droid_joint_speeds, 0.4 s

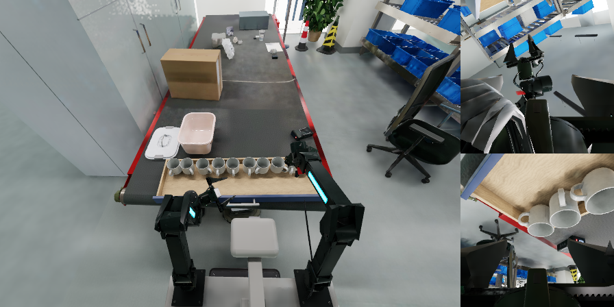R joints 4 106 91 -48 25 40, 453 -284 211, 44 -39 -81, 66 75 0, 86. L joints -1 112 30 90 64 19, 356 83 198, 42 -90 6, 80 41 45, 87. Camera -66 53 959, 64 3 -77, 1 -100 -3

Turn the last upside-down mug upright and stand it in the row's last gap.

done
